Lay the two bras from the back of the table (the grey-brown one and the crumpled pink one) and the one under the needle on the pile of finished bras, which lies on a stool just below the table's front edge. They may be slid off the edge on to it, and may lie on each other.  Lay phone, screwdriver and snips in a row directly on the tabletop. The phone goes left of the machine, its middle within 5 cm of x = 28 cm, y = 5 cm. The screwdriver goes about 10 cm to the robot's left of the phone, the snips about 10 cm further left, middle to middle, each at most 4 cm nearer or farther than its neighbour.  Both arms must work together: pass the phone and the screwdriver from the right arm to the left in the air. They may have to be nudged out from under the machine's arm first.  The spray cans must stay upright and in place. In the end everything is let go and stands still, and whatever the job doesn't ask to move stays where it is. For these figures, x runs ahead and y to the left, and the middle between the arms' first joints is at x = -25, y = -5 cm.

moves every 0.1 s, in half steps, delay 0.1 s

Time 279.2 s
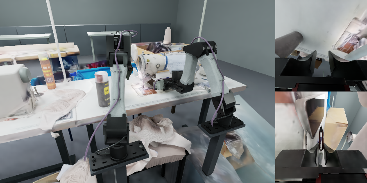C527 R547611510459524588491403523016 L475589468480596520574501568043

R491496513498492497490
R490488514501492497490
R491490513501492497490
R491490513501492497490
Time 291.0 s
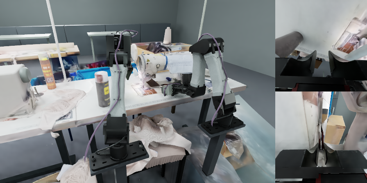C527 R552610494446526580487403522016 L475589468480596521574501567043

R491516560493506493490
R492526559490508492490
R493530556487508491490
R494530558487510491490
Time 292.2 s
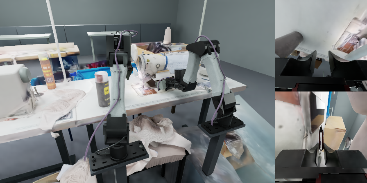C527 R545609510445525580487403521016 L475589468480596521574501567043

R517518494494486494490
R517518485494480494490
R518518477493480493490
R517516471494482494490
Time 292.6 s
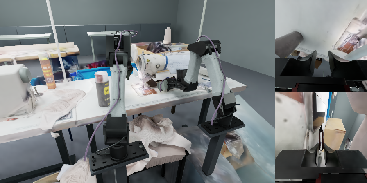C527 R546610509440525576486403520016 L475589468480596521574501567043

R518516465493486493490
R519516462493488493490
R519516459491488494490
R521516458491490494490
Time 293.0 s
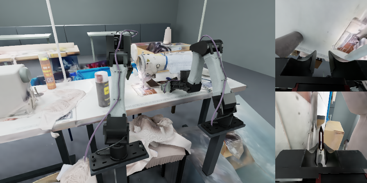C527 R548610506436524573484403518016 L475589468480596521574501567043

R520516457491490494490
R520516457491492494490
R521516458491492494490
R521516458490494495490
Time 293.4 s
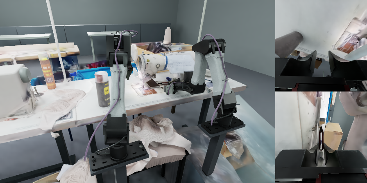C527 R550610500433524570483403517016 L475589468480596521574501567043

R518516468491496496490
R516516473491498496490
R516516476492498495490
R516516476491498494490
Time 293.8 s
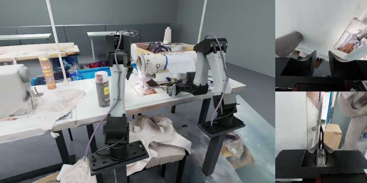C527 R552610495430524568483403517016 L475589468480596521574501567043

R517516478491498494490
R515516479490498495490
R517516478491498496490
R517516478491498496490
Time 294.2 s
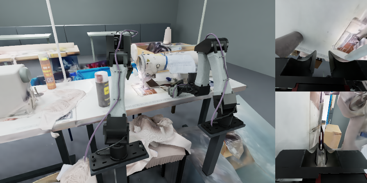C527 R553610492429524566482403517016 L475589468480596521574501567043

R514516482492500495490
R511514488491502494490
R510514494491502494490
R510516496491502494490
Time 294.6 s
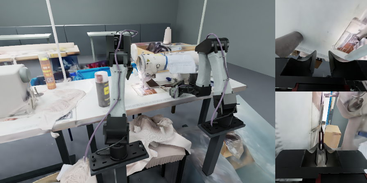C527 R554610490428524565482403516016 L475589468480596521574501567043

R510516496491502494490
R510516496490502495490
R510516496491502496490
R510516496491502496490
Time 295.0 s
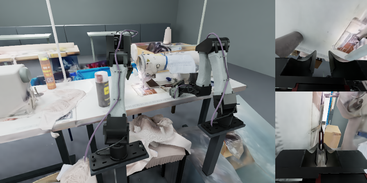C527 R554610490428525565481403516016 L475589468480596521574501567043

R508516497492502498490
R506516499492502498490
R505516497493502497490
R505516497493502497490
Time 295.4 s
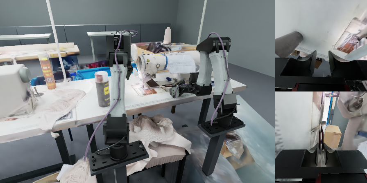C527 R554609490428526565481403517016 L475589468480596521574501567043

R505516497494502499490
R503514498494504499490
R503514498494504499490
R503514498494502499490
R503514498
R503512498
R503512498
R503508498
R502506496
R502498496497502502490
R502492496
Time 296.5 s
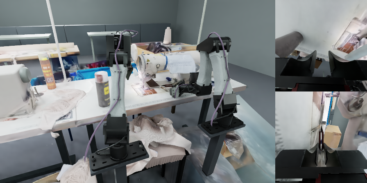C527 R555609490428526565480403517016 L475589468480596521574501567043

R503478493498504504490
R502466492498504504490
R499462491494510513490
R495462492492516521490
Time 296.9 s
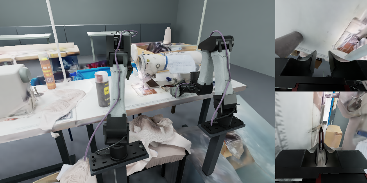C527 R555609488429529564480404522016 L475589468480596521574501567043

R491462494490522532490
R486460492488526541490
R487456494488528545490
R488454496488530548490
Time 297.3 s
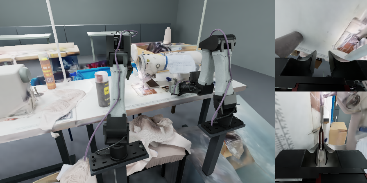C527 R555610485432530567490406533016 L475589468480596521574501567043

R487450499489532550490
R487446499490532551490
R487444499491532553490
R487442499491532553490
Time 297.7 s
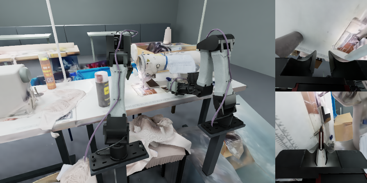C527 R554611481437530572511412547016 L475589468480596521574501567043

R486440500492532555490
R481438500493532556490
R482436502493532556490
R480434503496532557490
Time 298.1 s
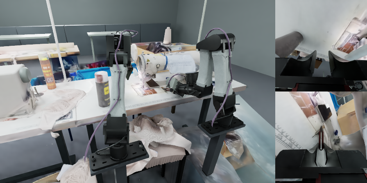C527 R553612478444531577534424555016 L475589468480596521574501567043

R480432503496532557490
R480434503496532557490
R480432503494532558490
R478434502495532560490
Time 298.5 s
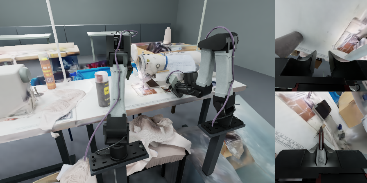C527 R552612474451532581554439557016 L475589468480596521574501567043

R478436502495532560490
R477440500492532559490
R477440500492534559490
R475438502494532558490
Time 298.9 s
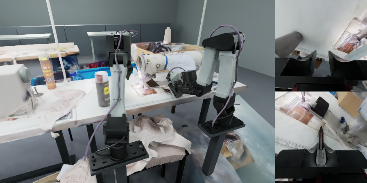C527 R551611471459534584575460553016 L475589468480596521574501567043

R476440508500526549490
R477438512502524548490
R472436513502524548490
R469432515506520548490
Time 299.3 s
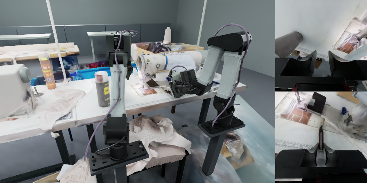C527 R551612468465539585586476546016 L475589468480596521574501567043

R467432516505520546490
R466430517506520548490
R466432521509516541490
R467432526514512534490
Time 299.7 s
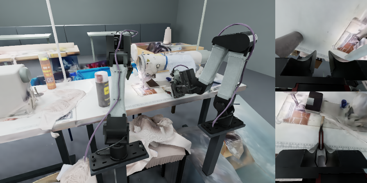C527 R551612465469541586592490538016 L475589468480596521574501567043

R467430530518508529490
R467430530520504525490
R467430530521502522490
R467430530521502522490
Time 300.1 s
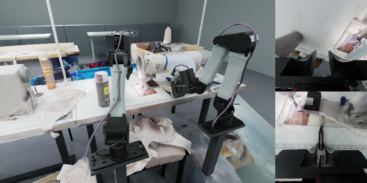C527 R551612465470542586593494535016 L475589468480596521574501567043

R468434527520502521490
R476446522518500517490
R483460515515500512490
R489470512511500510490
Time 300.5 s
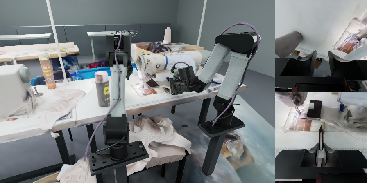C527 R548607467469536588594497534016 L475589468480596521574501567043

R492474510510500508490
R493480507507500507490
R494486506506500506490
R497494502
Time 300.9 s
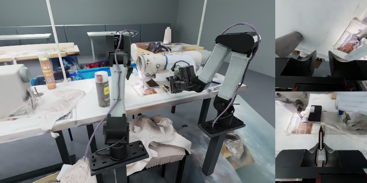C527 R547604468468532589594499534016 L475589468480596521574501567043

hold
R502504499
R501508497
R501508497
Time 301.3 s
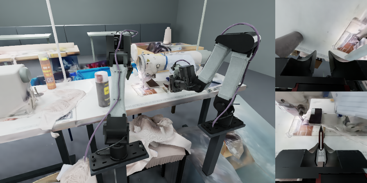C527 R547603469468529590594500534016 L475589468480596521574501567043

R501508497
R503508498
R503508498
R503508498
R502508499
R502506499
R502506499
R502504499
R502504499
R492504495499498498490
R481502493499496498490
R453496485499490498490
R430488482499486498490
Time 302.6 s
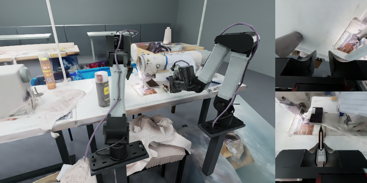C527 R546604468467530589594500535016 L475589468480596521574501567043

R442490487499490498490
R444498486495492496490
R443506481493492493490
R426502476493488493490
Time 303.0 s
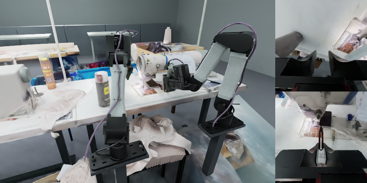C527 R533600466459528587590501543016 L475589468480596521574501567043

R421500476494486494490
R422502478495486492490
R423506480495486492490
R451508486495492492490
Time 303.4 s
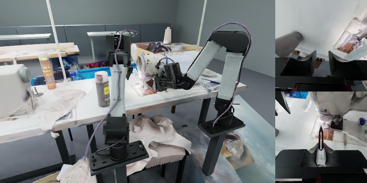C527 R519598462451529582586501551016 L475589468480596521574501567043

R450508489495492492490
R444508490495490492490
R435508491495488492490
R428508491496486493490
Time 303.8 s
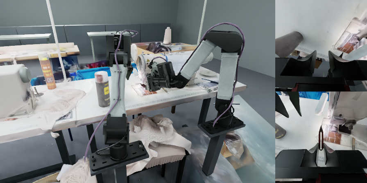C527 R510598461447529580583501555016 L475589468480596521574501567043

R425510490495484492490
R428512491495484492490
R434512489495484492490
R444514490495484492490
